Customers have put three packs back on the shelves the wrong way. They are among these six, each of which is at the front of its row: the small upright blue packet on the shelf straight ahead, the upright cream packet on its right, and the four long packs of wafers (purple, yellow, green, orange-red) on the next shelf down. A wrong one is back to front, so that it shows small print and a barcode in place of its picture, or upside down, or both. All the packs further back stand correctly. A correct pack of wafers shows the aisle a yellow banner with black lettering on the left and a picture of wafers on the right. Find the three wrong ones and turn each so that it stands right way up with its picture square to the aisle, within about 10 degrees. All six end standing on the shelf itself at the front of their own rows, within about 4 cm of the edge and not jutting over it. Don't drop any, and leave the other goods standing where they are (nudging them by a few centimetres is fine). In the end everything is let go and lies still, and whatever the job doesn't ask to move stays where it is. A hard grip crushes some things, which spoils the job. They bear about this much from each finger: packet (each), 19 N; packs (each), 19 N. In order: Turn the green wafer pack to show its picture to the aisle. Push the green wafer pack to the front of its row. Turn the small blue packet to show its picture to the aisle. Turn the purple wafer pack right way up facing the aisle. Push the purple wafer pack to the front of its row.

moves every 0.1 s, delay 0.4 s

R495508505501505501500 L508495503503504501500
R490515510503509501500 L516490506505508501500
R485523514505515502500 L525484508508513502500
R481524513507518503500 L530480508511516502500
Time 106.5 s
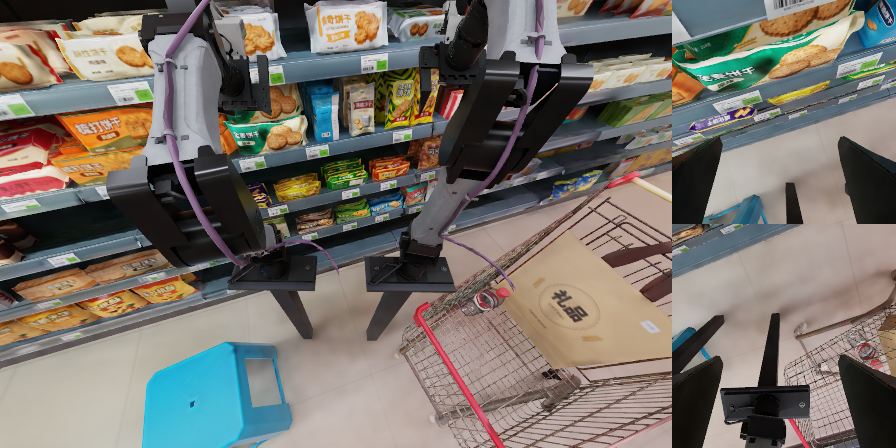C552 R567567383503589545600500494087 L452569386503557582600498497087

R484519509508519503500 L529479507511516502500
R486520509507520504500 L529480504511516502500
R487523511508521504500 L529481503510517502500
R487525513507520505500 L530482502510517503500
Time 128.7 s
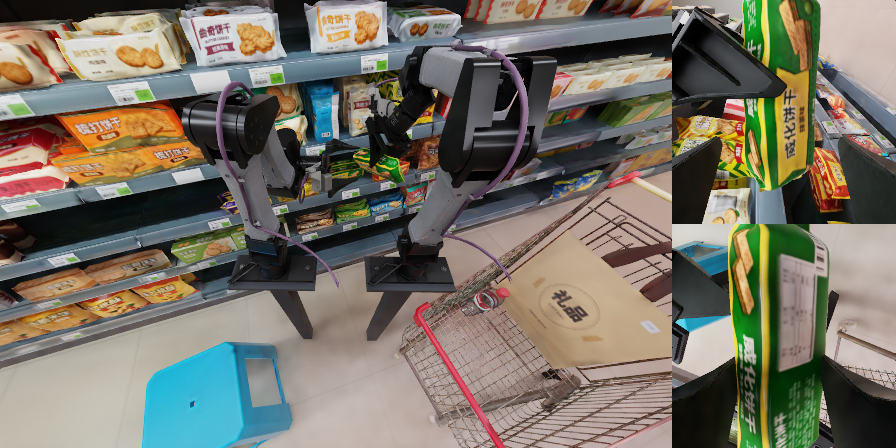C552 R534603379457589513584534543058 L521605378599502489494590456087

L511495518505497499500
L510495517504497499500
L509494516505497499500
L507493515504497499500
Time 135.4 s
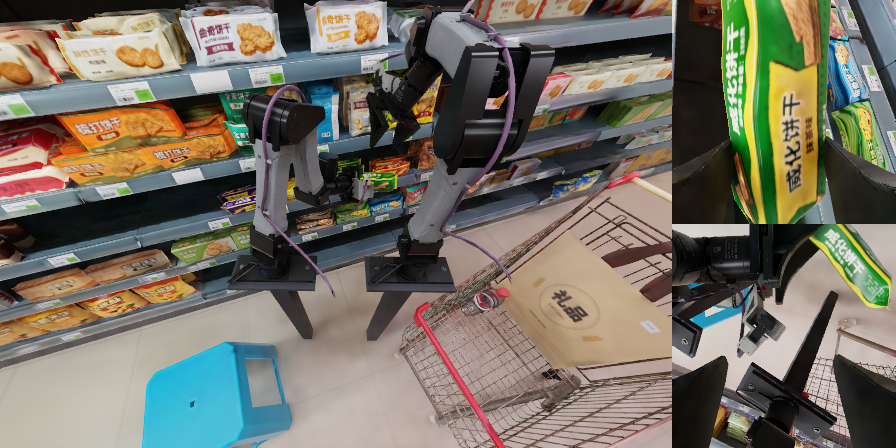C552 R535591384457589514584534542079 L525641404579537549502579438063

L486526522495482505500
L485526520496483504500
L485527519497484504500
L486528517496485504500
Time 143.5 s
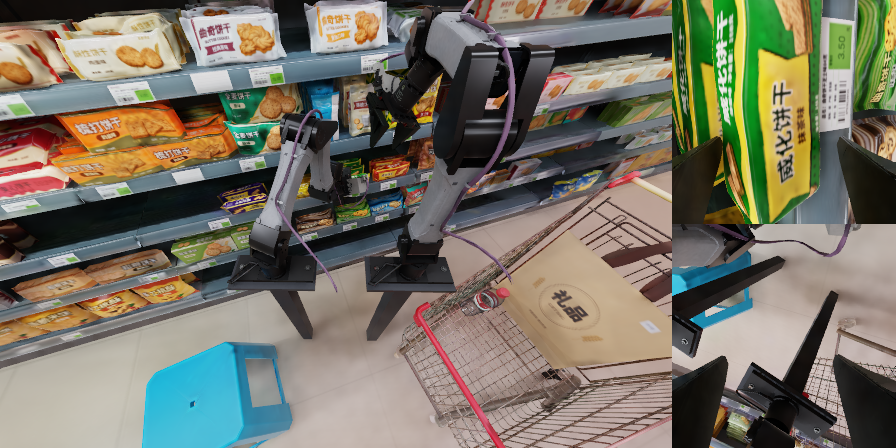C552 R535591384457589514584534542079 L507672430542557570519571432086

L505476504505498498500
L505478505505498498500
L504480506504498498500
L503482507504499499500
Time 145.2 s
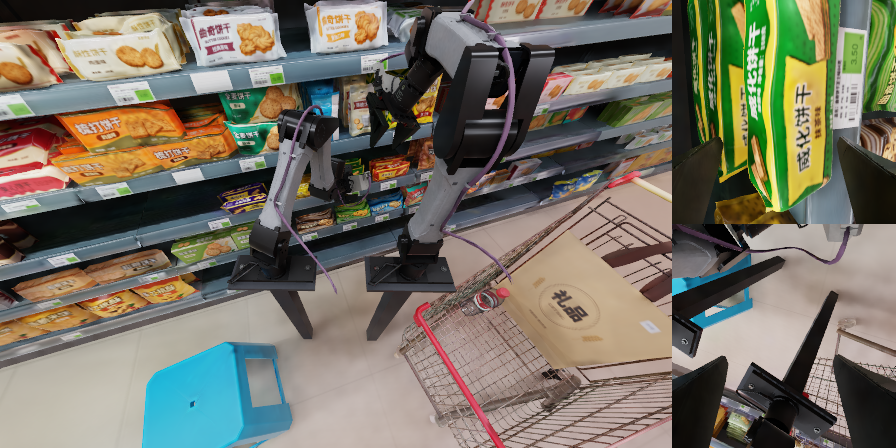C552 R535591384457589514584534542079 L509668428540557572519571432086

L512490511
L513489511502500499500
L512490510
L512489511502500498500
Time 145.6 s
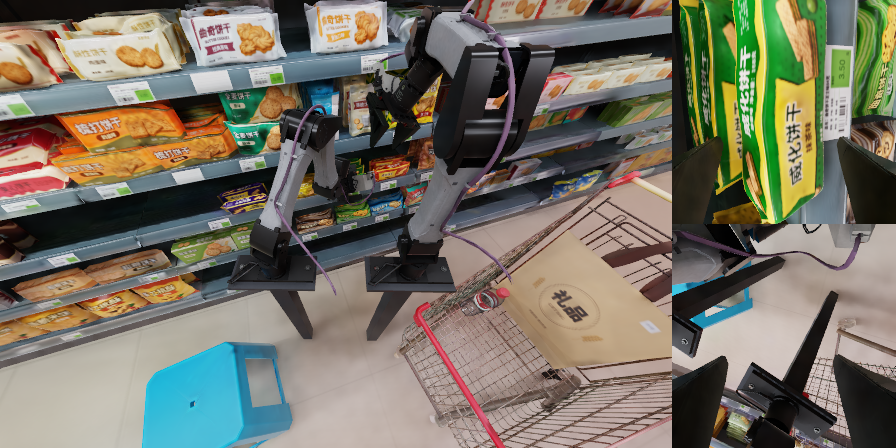C552 R535591384457589514584534542079 L512667428541558571519571432086

L510489511
L507490511
L505491510
L505491509
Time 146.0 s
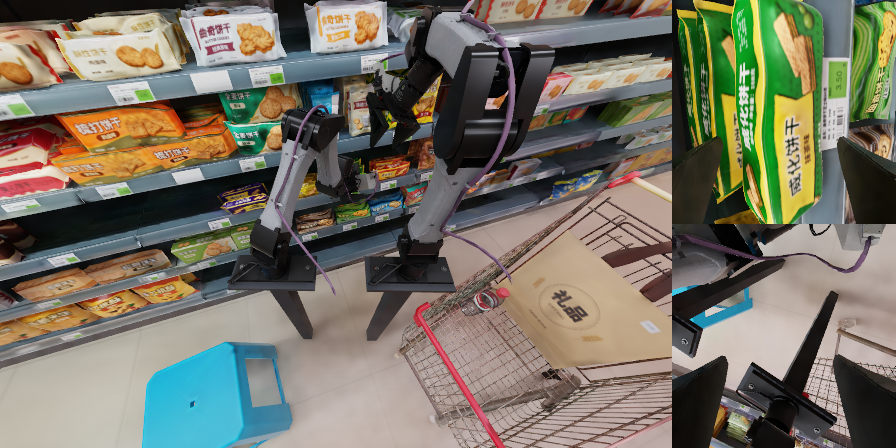C552 R535591384457589514584534542079 L515666429541559570518570431086

L505491509
L505491509
L504493507
L502496504
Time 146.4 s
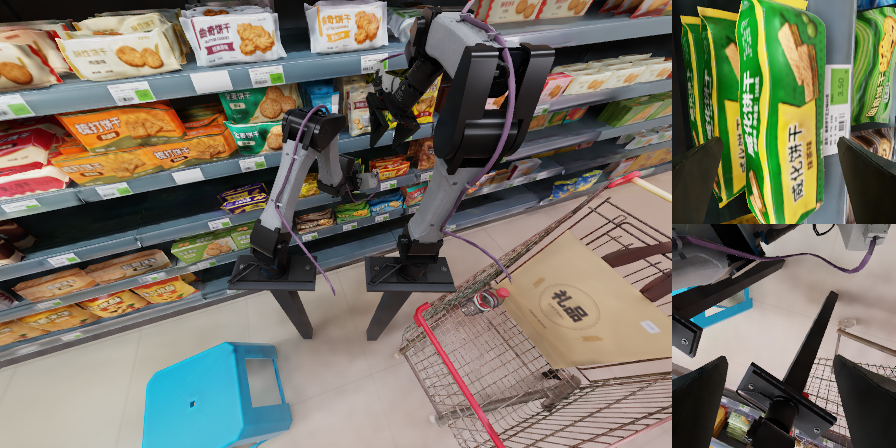C552 R535591384457589514584534542079 L516666429541558570518570431086

L501498502
hold
hold
hold
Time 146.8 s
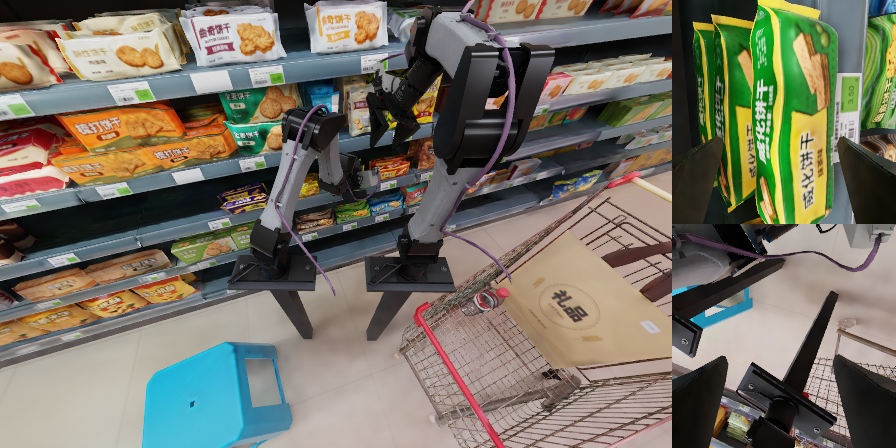C552 R535591384457589514584534542079 L517664431542556571519571432086

hold
L499500502
L498500504500501500500
L497500509
L495501512
L495501512
L493504510
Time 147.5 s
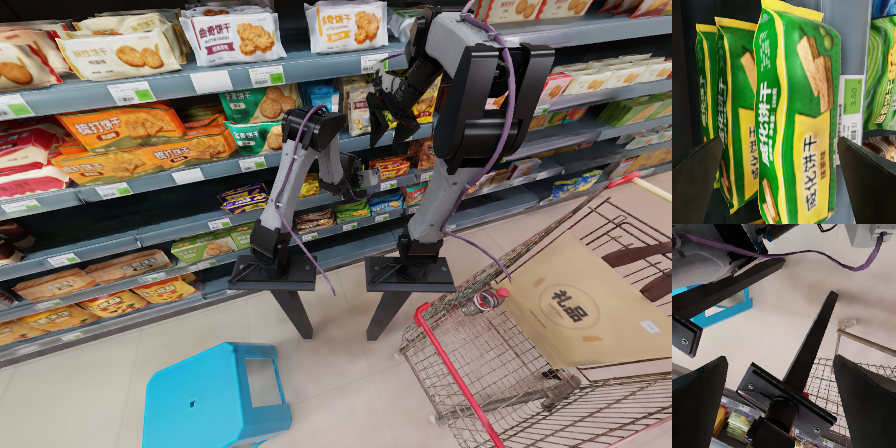C552 R535591384457589514584534542079 L517663432542556571520571432086

L493507508
L494508508499502502500
L494509505499502502500
L494511505499502502500
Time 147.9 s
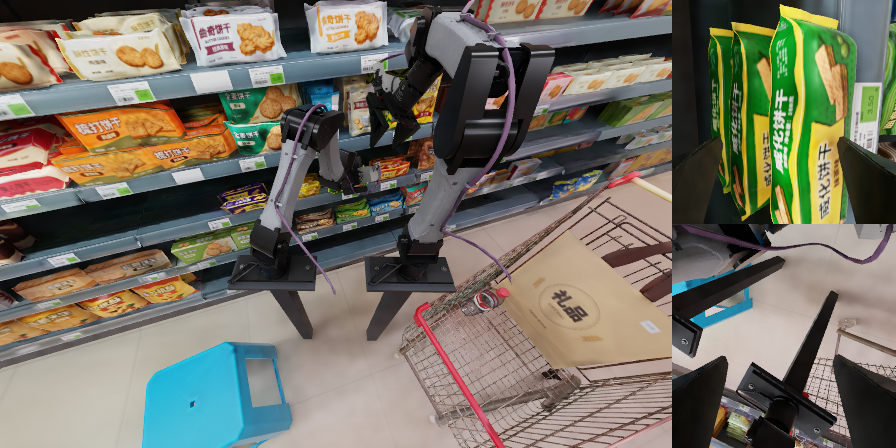C552 R535591384457589514584534542079 L517662436542555572521571433086

L494513505498503502500
L494513504498503502500
L494515500498502503500
L495517497497502503500
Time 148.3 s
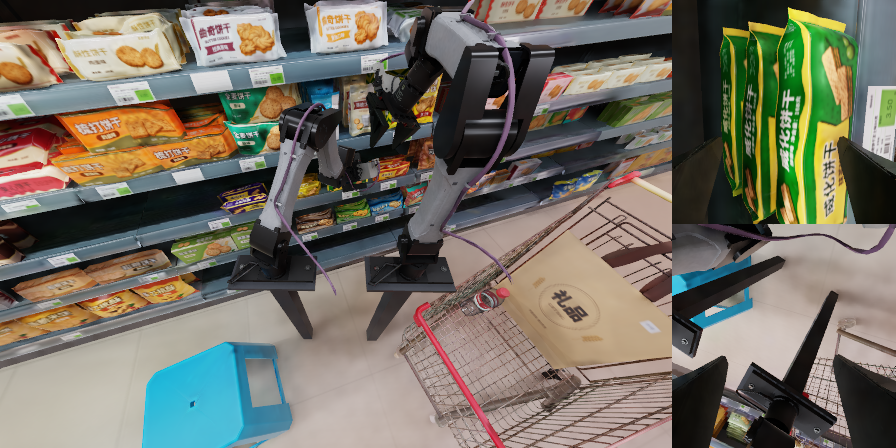C552 R535591384457589514584534542079 L517660438542554573522572434086

L495517497497502503500
L495517497498502503500
L495517497498502503500
L495517497498502502500
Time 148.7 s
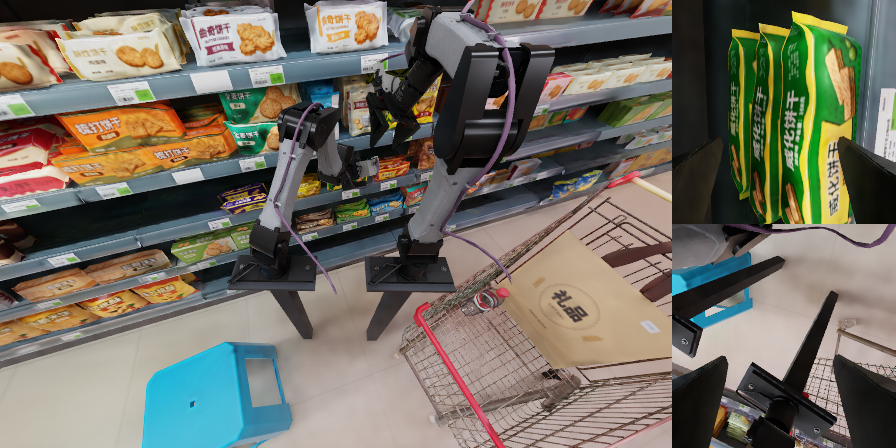C552 R535591384457589514584534542079 L517659440542554573522572434086

L495515497498501502500
L497509498
L500502499
hold
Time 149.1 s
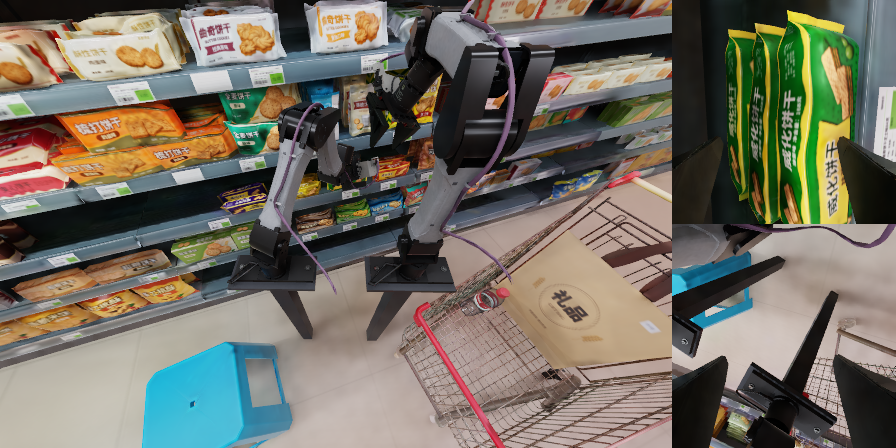C552 R535591384457589514584534542079 L516661440542555572519572433086

hold
R497501505504502502508 L504496486
R494503510508504503508 L507493474
R491506511511505504505 L505492460
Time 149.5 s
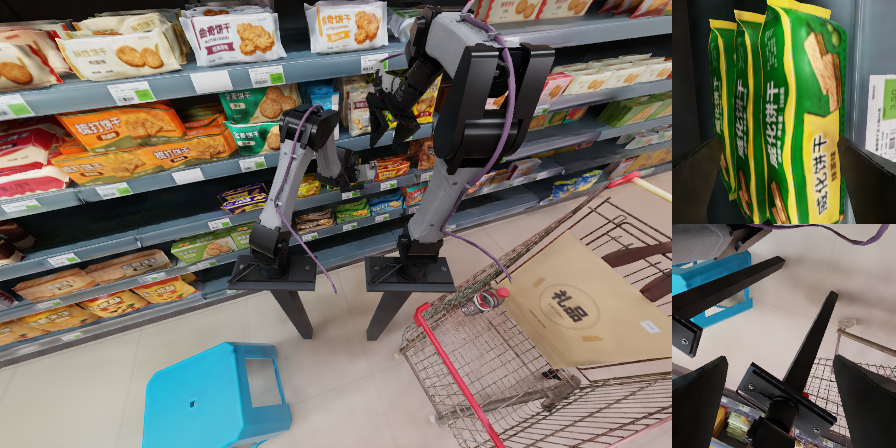C552 R535591384457589514584534542079 L515663440542556571518571432086

R489505506510506504500 L507484455
R488503505512506505500 L506474458
R490501500508504504500 L502475473502497499500
R487505499507504503500 L491482473501497499500
R486507504510504503500 L481486470502498499500
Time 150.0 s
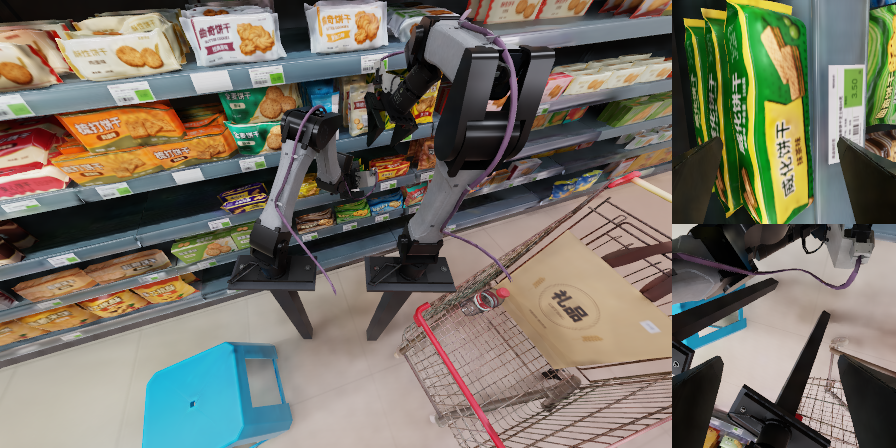C552 R534593391456586527585530542086 L516666429543559568515570430086

R484510505511504502500 L476489462
R490508499506504501500 L482491472501499499500
R491509501507504500500 L479488477502500498500
R491511506510505499500 L474483477503501498500
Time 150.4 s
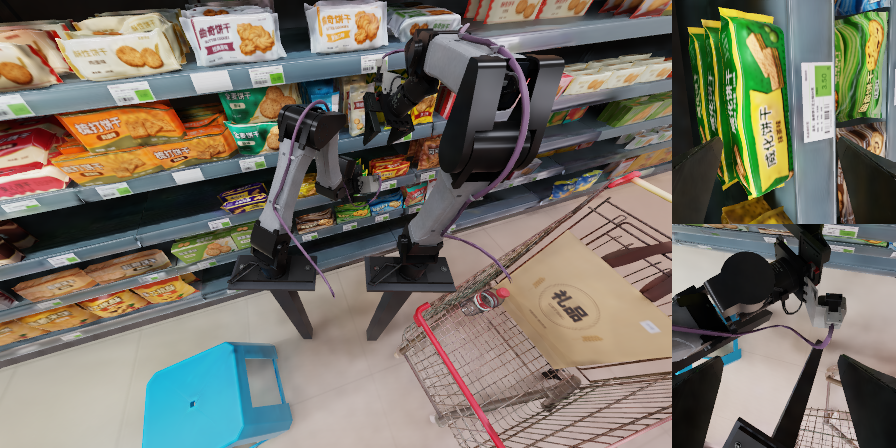C552 R531595395455579541586527543086 L515661419544557569515572432086

R488513507512506499500 L467483472503502498500
R492511501508505499500 L477485480503503498500
R493511501507506498500 L477488480503503500500
R492511506510507498500 L474487478504503502500
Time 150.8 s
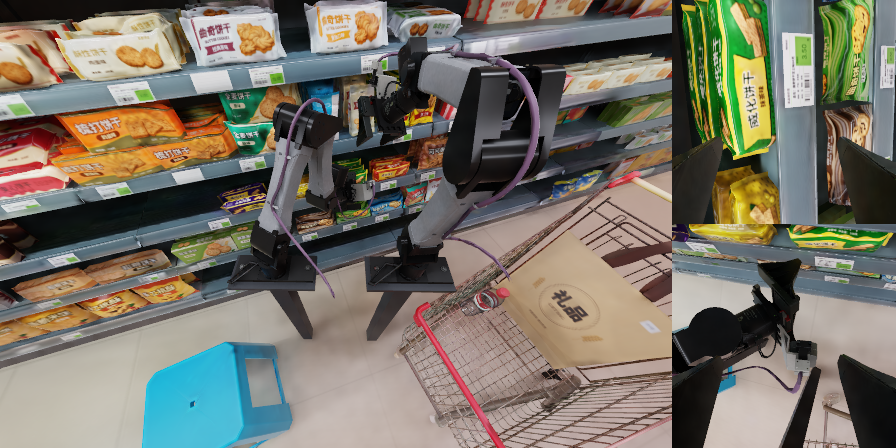C552 R528597400454572551586524544086 L508660410545556570516572433086

R489512508513507498500 L467487474505502503500
R494511502508507498500 L476489480504502503500
R491512504510508499500 L489493487502502502500
R485510511517509500500 L498494493501503501500
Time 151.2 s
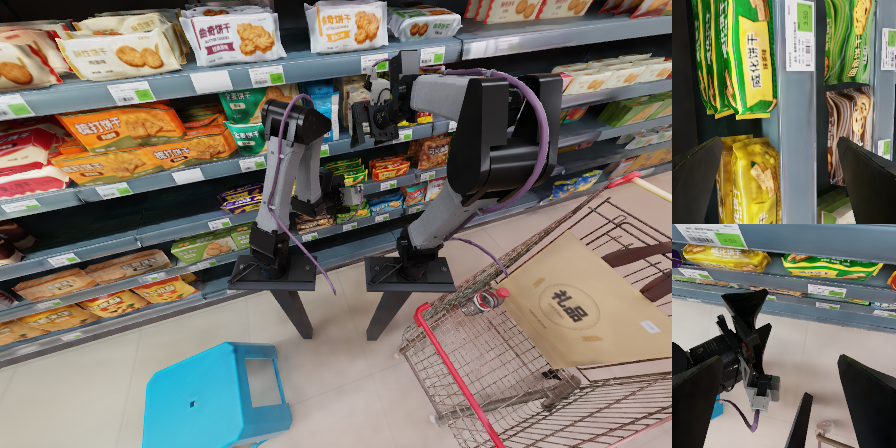C552 R523600404455565561588518545086 L498657404546553572516574435086

R478511512519511500500 L500494495
R479514511517513500500 L499495495
R479515513516515501500 L499495495
R482520512512515501500 L498495495
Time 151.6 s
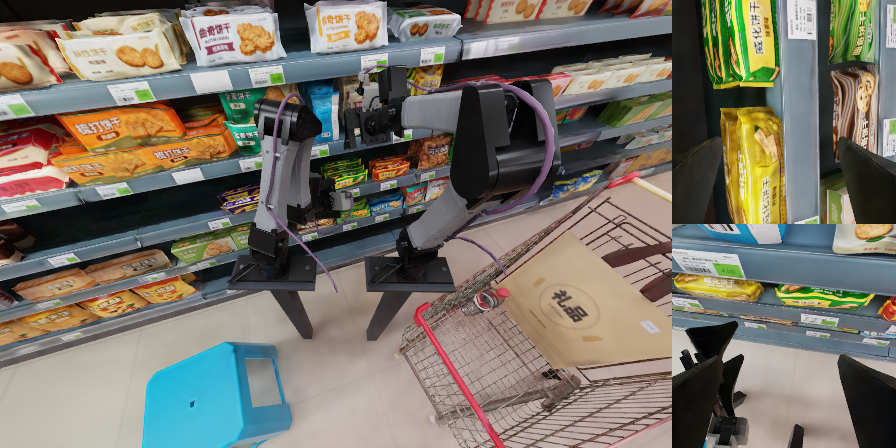C552 R518602409457552573589511545086 L492656401546551573514577437086

R489521507507514500500 L499494497
R493517505505513500500 L500495499
R494512504505512501500
R496511501504510500500
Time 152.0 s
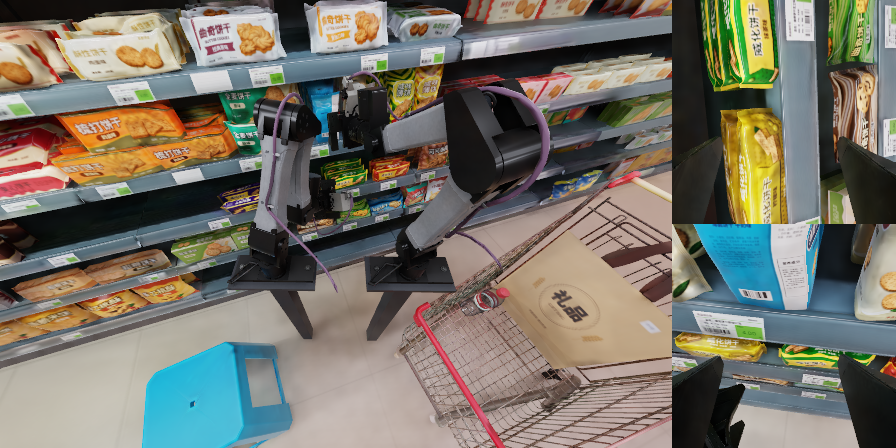C552 R506602415460530587591503541086 L492656400546552572513577437086

R501513502501508499500 L499502499
R504511504499507499500
R503509506499505499500
R501503507500504500500
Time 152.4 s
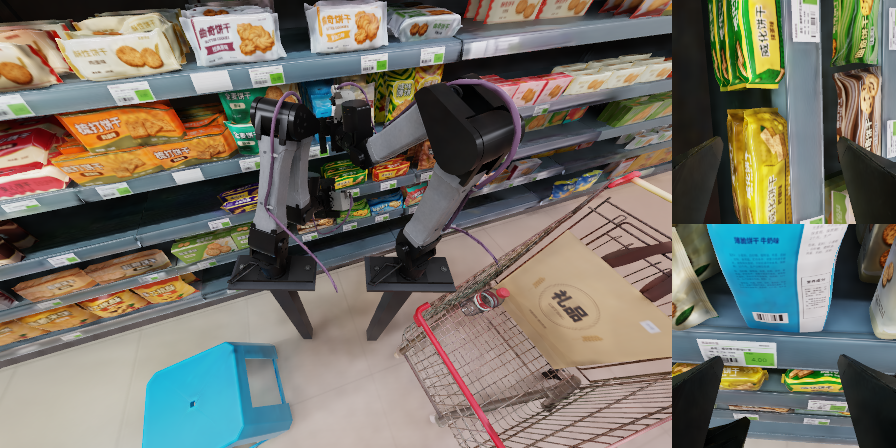C552 R501603418466521592594501535086 L492654400547550573513577438086

R500498509501504501500
R499493511502504501500
R500493511502504501500
R501495509502504501500
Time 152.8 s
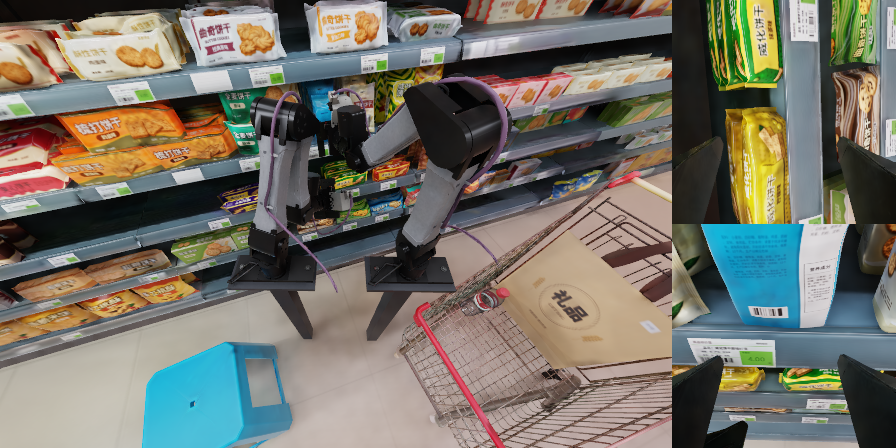C552 R501608419469525592595500532086 L492654400547551573513577438086

R502496506501503501500
R503496504501503501500
R502495503502503501500
R502495503501503501500
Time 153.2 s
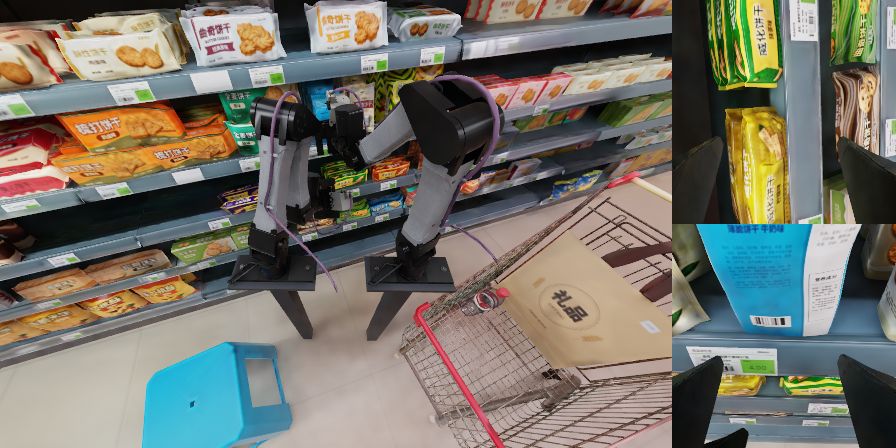C552 R500607421469524592595500532086 L492654400546551573513577438086

R502495503501503501500
R502496503501503501500
R502498502
R502499501
hold
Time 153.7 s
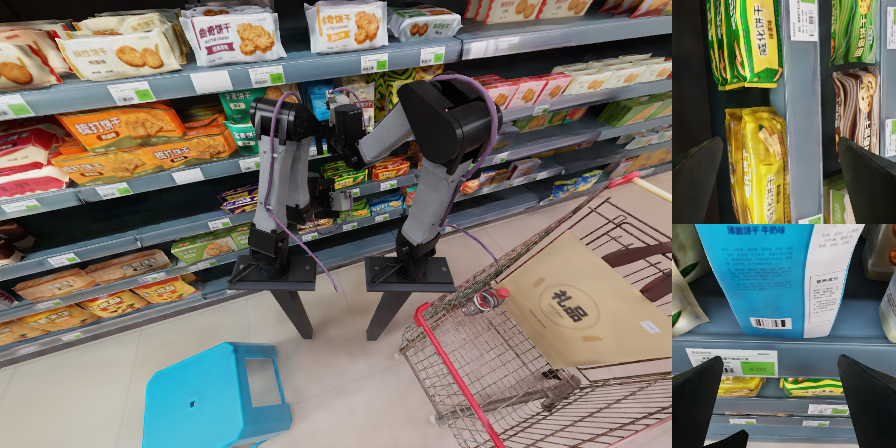C552 R500606422469523592595500532086 L492654400546551573513577438086

hold
hold
hold
R499501503
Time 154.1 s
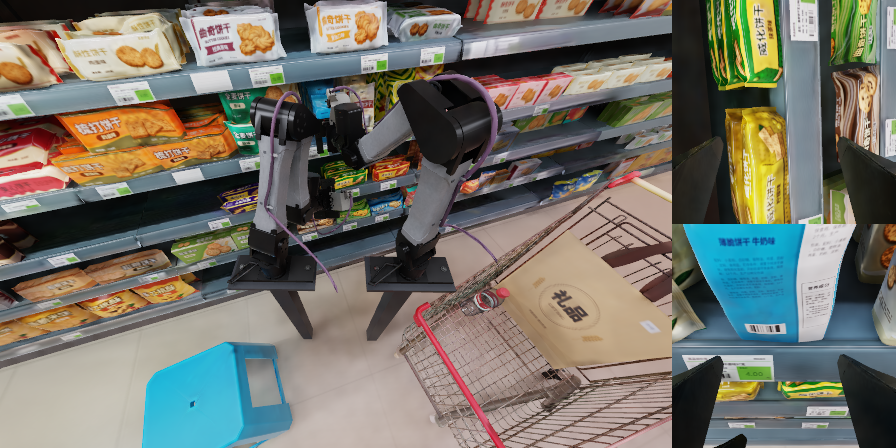C552 R500606422471523593596500530086 L492654400546551573513577438086

R499501506
R498502507
R498502506
R500501504
R500501502
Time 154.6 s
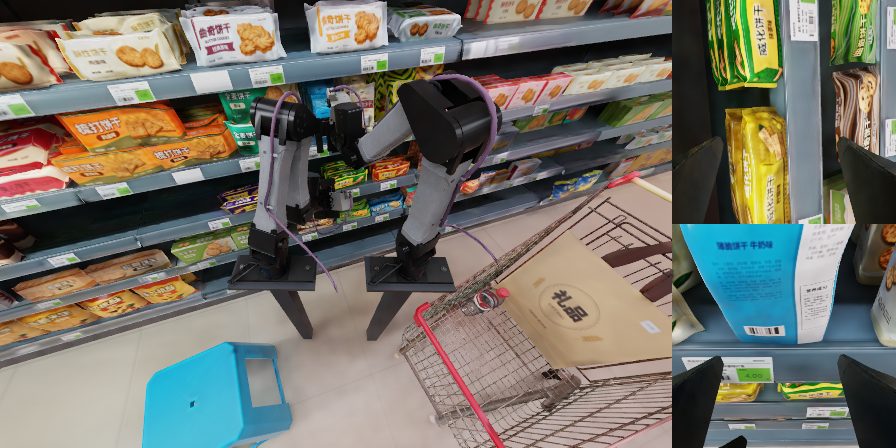C552 R500606423471523593596501529086 L492654400546551573513577438086

hold
hold
hold
R498498505502498500500
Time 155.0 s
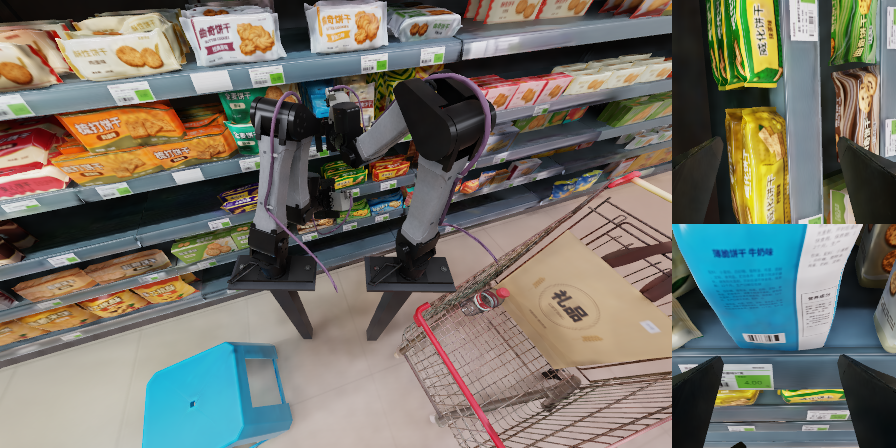C552 R500606424472523593596501529086 L492654400546551573513577438086

R496496508502498501500
R496497507
R495499505
R495500505
R496501506
R496501507
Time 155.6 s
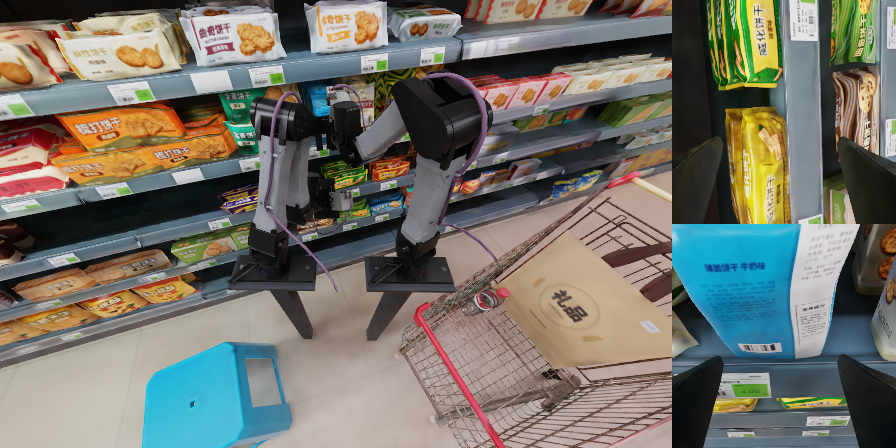C552 R500605427472521594596501528086 L492654400546551573513577438086

R496501505
R497504503499497498500
R497507503498498498500
R498507502498498498500
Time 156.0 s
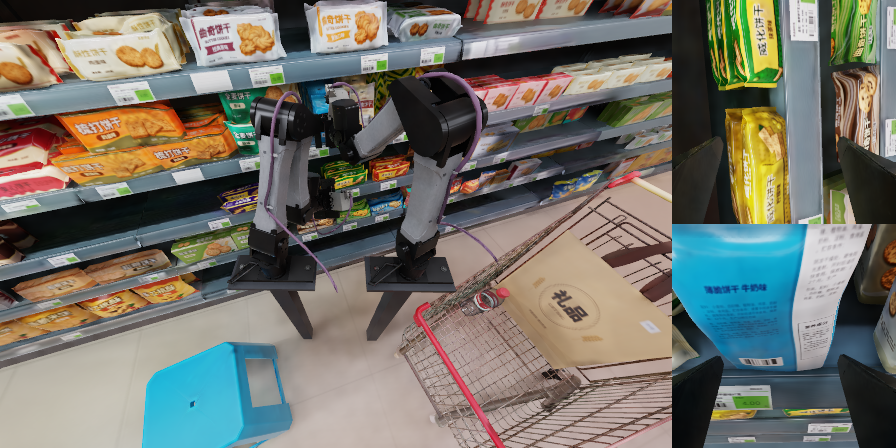C552 R499605429472521594596501528086 L492654400546551573513577438086

R498506500499498498500
R499504499
R499503499
R499503499
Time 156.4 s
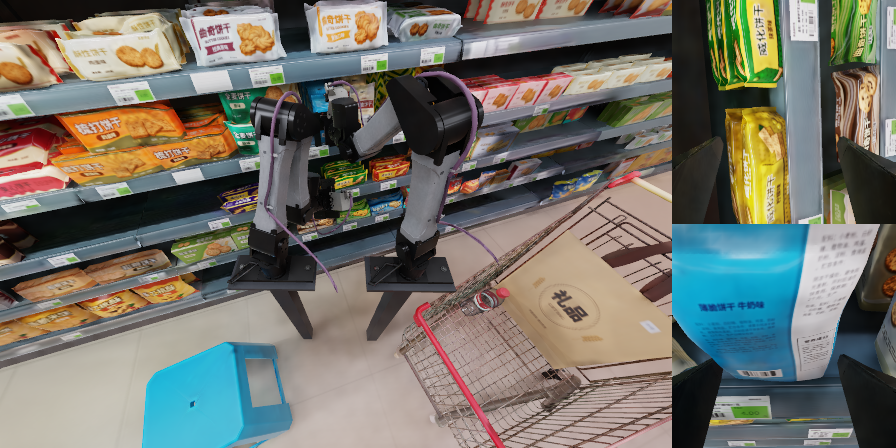C552 R498605431472521594596501528086 L492654400546551573513577438086

R499503498
R499503498
R499503499
R500503499
R500503499
R500502499
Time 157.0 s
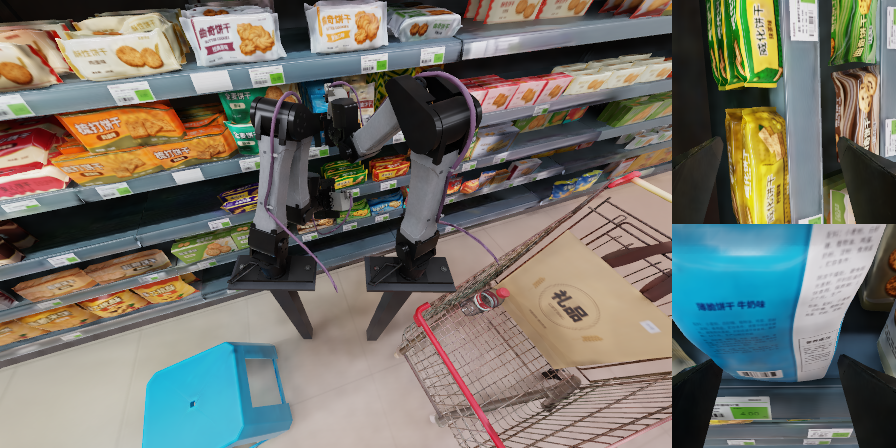C552 R498606431471521593596501529086 L492654400546551573513577438086

R501502499
R501502499
R500502499
R501502499
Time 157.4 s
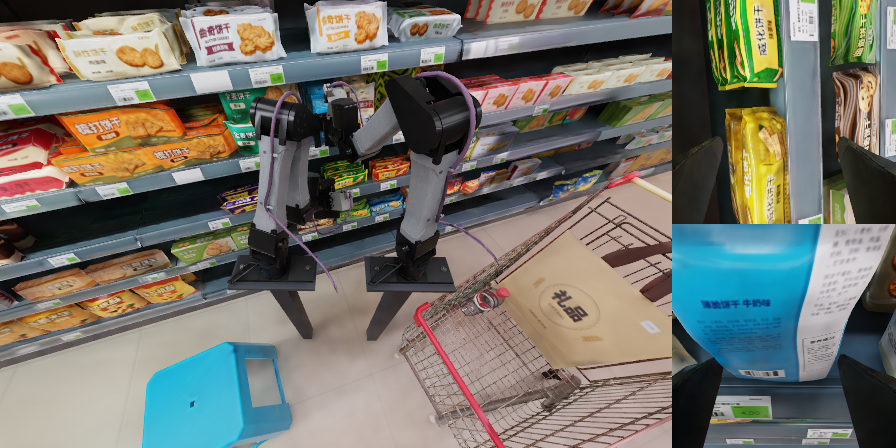C552 R498606431470521593595500530086 L492654400546551573513577438086

R501502499
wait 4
R500502501
R499502503
R498502506
R497500509
R496495511
R495489512
R495487511502500502500
R495489508502499502494
R496490507502499502494
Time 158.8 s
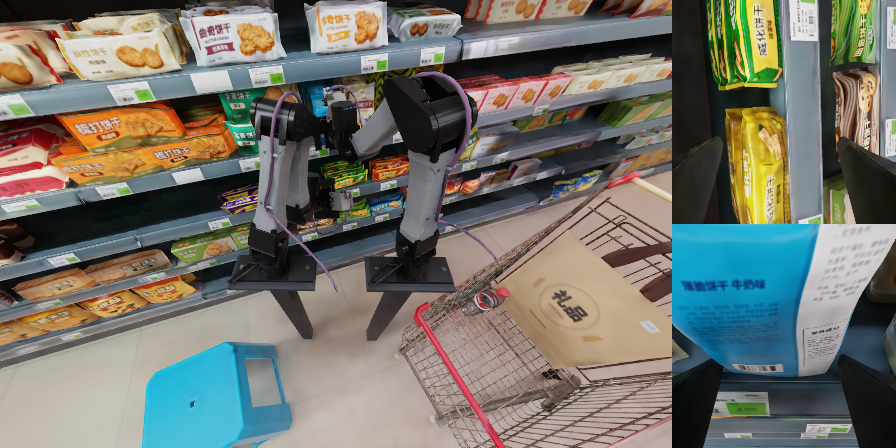C552 R498609431471525593595500530086 L492654400546551573513577438086

R496490506502499502489
R497490506502500502489
R497490506503500502489
R497490505503500501489
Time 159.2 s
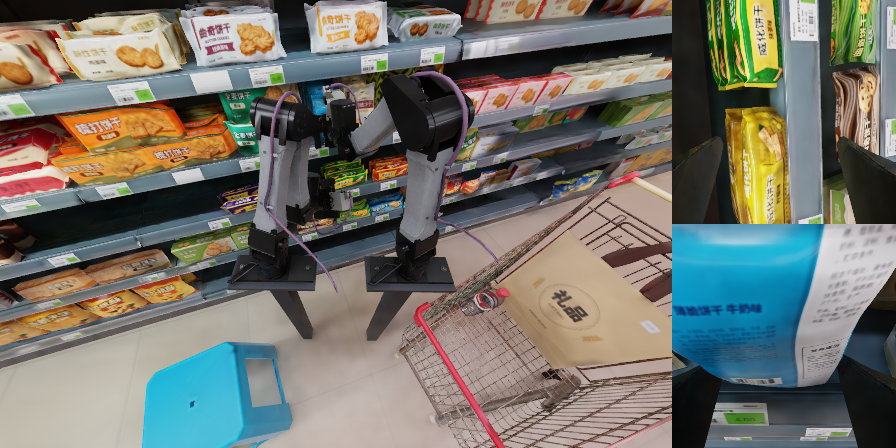C552 R498609433471525592595500530082 L492654400546551573513577438086

R497490504502500501494
R498490504502500501494
R498492503502500501494
R499495501502500501504
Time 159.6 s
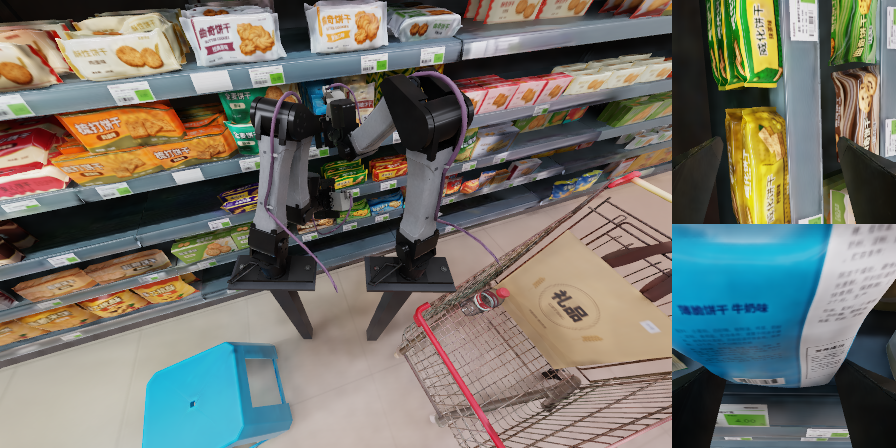C552 R497609433470525592595500530078 L492654400546551573513577438086

R500497500
R500498500
hold
hold
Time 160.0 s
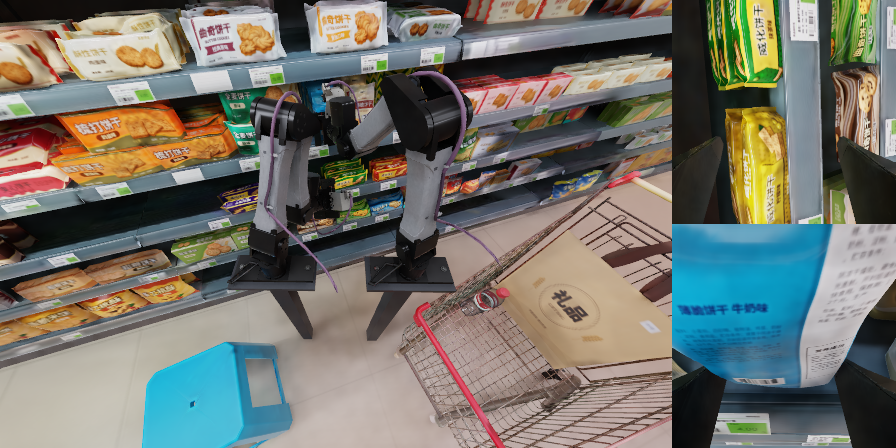C552 R497607434470523593595500530078 L492654400546551573513577438086

hold
hold
hold
hold
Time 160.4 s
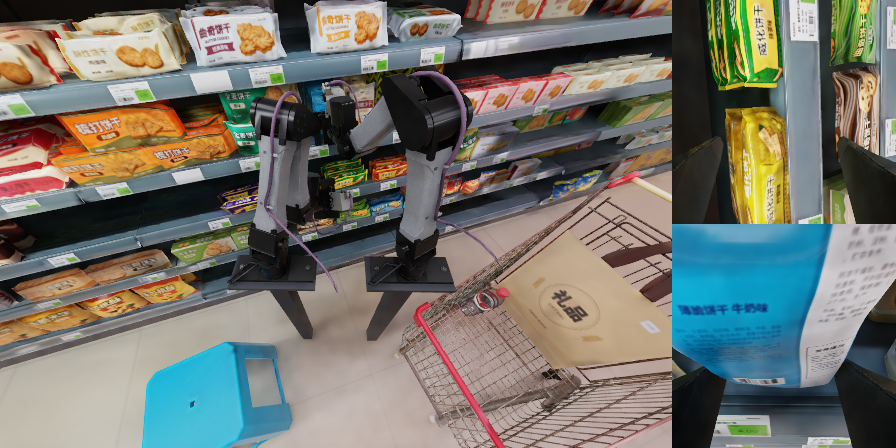C552 R497607434470522593595500530078 L492654400546551573513577438086

R501499495
R502497492499500500500
R506494479
R510490467
R515483458500500500500
R514477456502499500500
R513478455
R509487467
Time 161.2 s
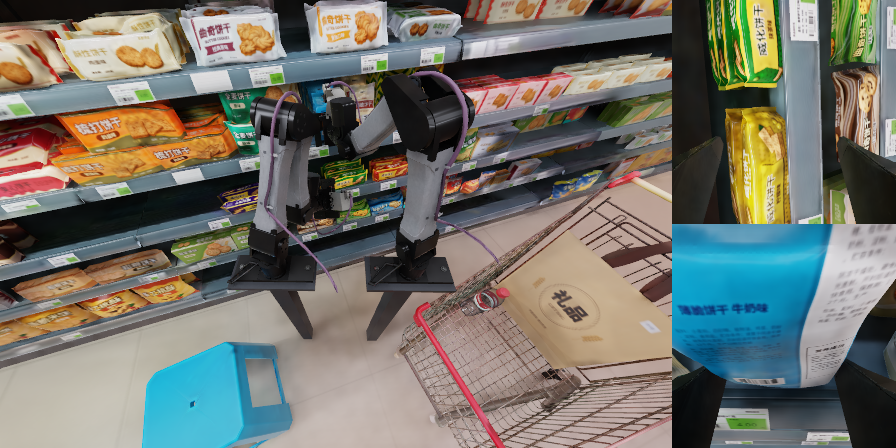C552 R499608430471525592595500530078 L492654400546551573513577438086

R515488471504497496500 L503494501502503499500
R522487471506494493500 L505489502504506498500
R524487471507492492500 L506486502505507497500
R523481478511489490500 L510473503509513496500
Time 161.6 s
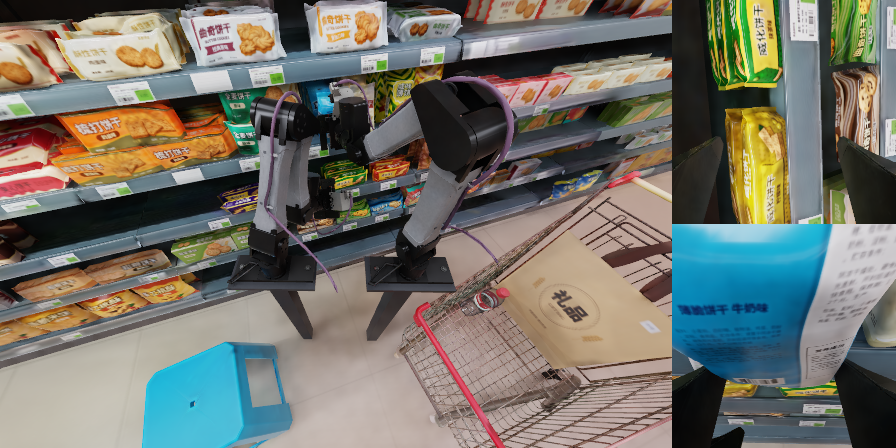C552 R503600418468522592595500532078 L492654400546551573513577438086

R521484481512486486500 L513462503512518494500
R519488482513483483500 L513450501516522494500
R515489482514481482500 L513449496516525495500
R506495485510485487500 L512464491511520497500
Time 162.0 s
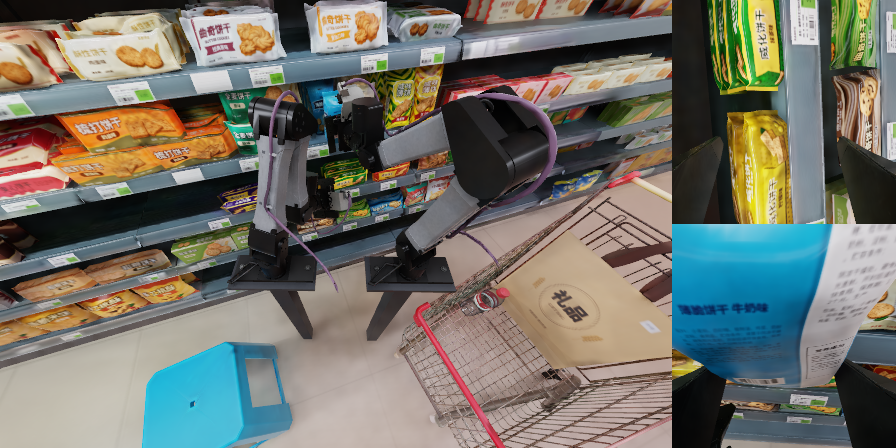C552 R510595411465517592593492537078 L493653400551549571512578438086

R501498486509485487500 L512463490511519497500
R502499486509485487500 L510461490511519497500
R505497488510487488500 L506459493513517497500
R503495488510487488500 L507454495515517496500
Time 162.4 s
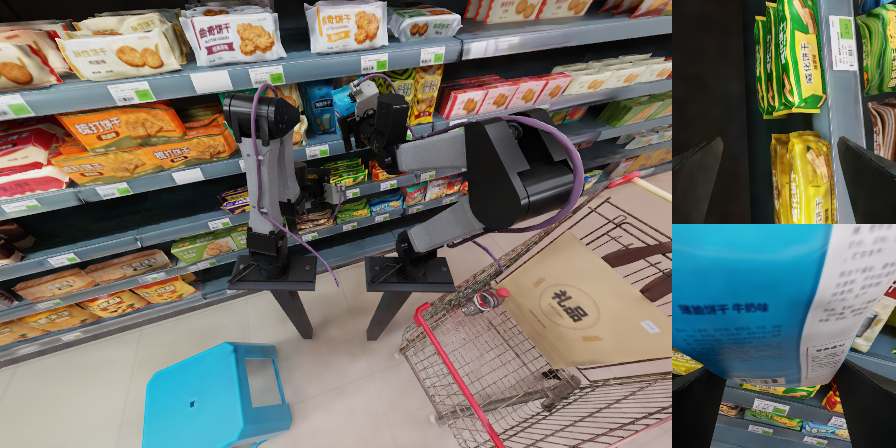C552 R518589409456511589585474545078 L494638404566534567507586449086

R501497488510487488500 L508453497514517496500
R502497488511487488500 L508448501515517496500
R501498489511488489500 L509444503517516497500
R500498490511488489500 L509444503517516497500
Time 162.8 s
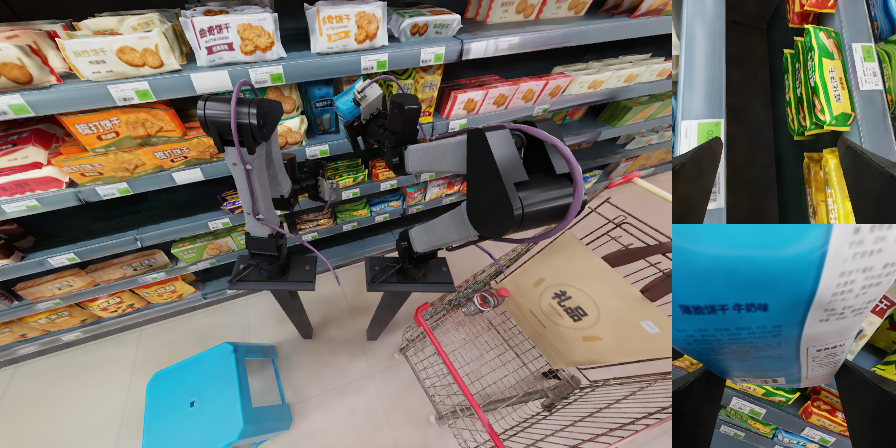C552 R520588408448509585576461551078 L495629403576527559503589455086

R500499490510487488500 L509444503517515497500
R499502491507490491500 L507458501513512498500
R498501492507490491500 L508460500512512499500
R498501493508489491500 L508457501512512499500
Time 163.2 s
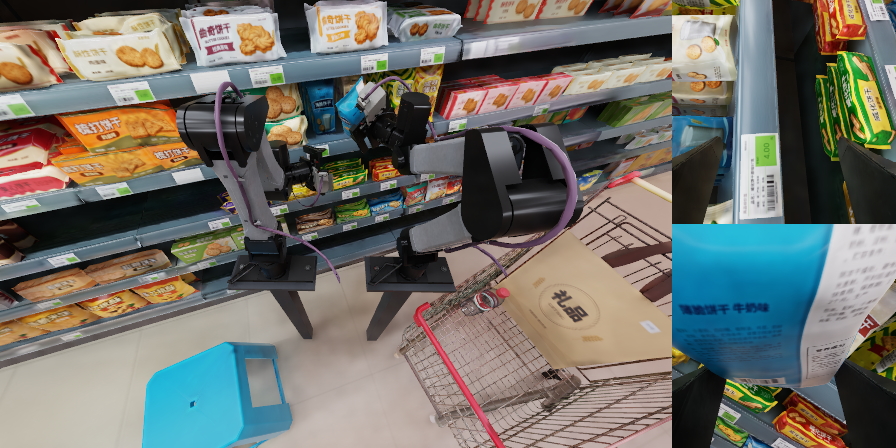C552 R522585407440505580566447553078 L496614405584516551502594467086

R500500495510489490500 L508447503516513499500
R498501496507491492500 L506458501513510499500
R497501497507490492500 L507461499512510500500
R498498498509489491500 L508459498512511500500
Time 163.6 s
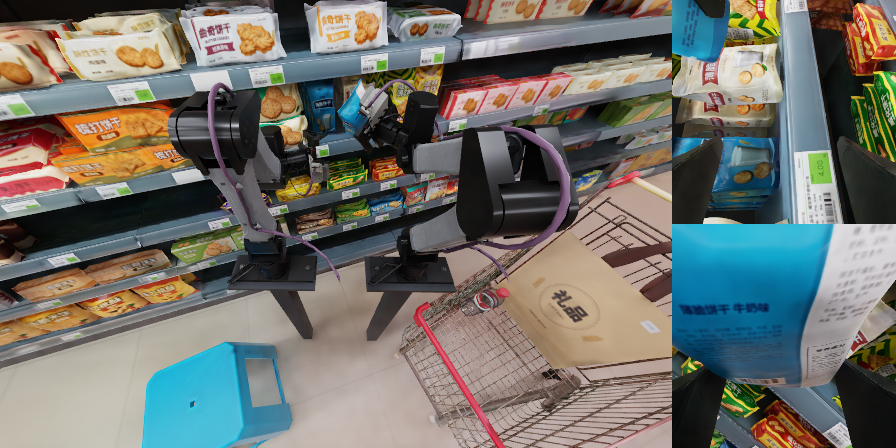C552 R523584406434504575556437553078 L498603407590509542501597477086

R500497499510489491500 L508453500513511500500
R498493499509491493500 L506462498511508500500
R497491500512489492500 L504476496506505500500
R497491502514486490500 L502487496503503500500
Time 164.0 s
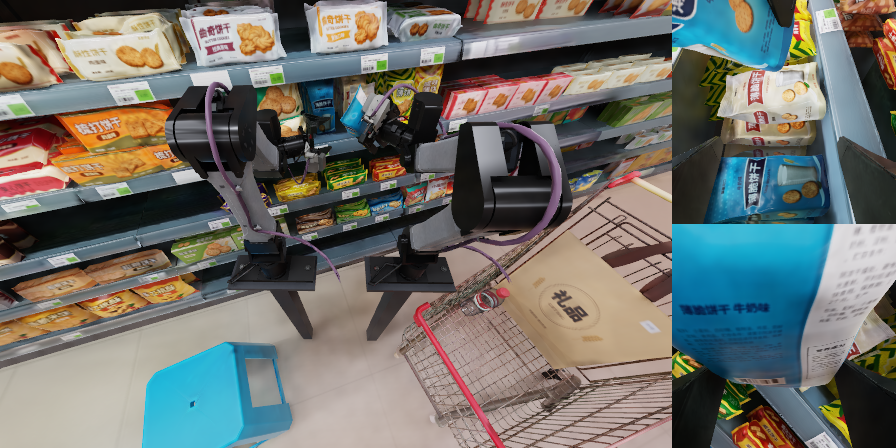C552 R524585406429505570547429553078 L500591409594503533501599489086

R498493503517484488500 L501488497
R496494502518482488500 L501488498
R493494501520481488500 L500489499
R492493501521480489500 L500489499
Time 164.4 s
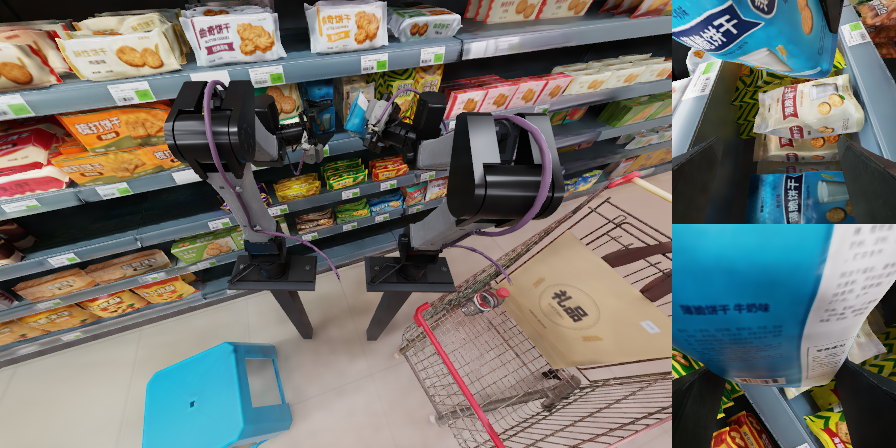C552 R524584407423504564536420549078 L502584409596501527500600496086

R490493500521480490500 L500490499
R490494500521481491500 L500494499
R488495499521481492500 L500498500
R488496499520483494500
